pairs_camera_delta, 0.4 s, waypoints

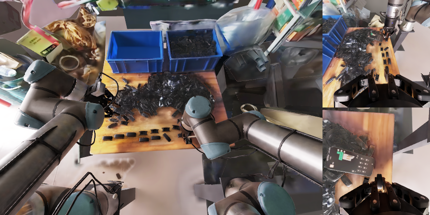R 113 137 738, -2 46 89, 9 89 -45, 19. L -199 12 659, 51 38 77, 3 89 -46, 38. Camera 768, 2 -46 -89

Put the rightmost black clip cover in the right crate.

R: position x=+11 y=-72 z=-19 grip=-18 | L: position x=+0 y=+0 z=+0 grip=-1
